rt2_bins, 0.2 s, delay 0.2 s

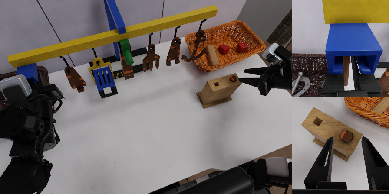R 290 -364 161, 68 35 -64, 46 -89 0, 39. L 439 226 266, 100 -2 0, -2 -100 -1, 11. Camera 89 50 655, 43 -16 -89, -34 -94 0

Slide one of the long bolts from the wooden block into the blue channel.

0 128 128 128 128 128 128 152 128 127 129 126 128 128 186
